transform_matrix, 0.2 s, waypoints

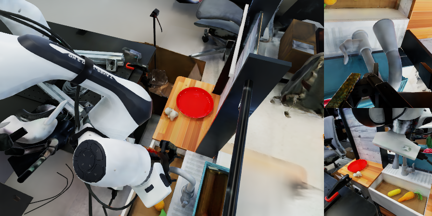R 602 -207 305, 37 36 -86, -16 93 33, 64. Camera 625 -376 914, -20 50 -84, 93 37 0
matrix: -0.917 -0.158 0.366 0.602 -0.016 0.932 0.362 -0.207 -0.398 0.326 -0.858 0.305; gripper: 0.064

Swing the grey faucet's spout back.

matrix: -0.920 -0.131 0.369 0.604 -0.002 0.944 0.330 -0.212 -0.392 0.302 -0.869 0.302
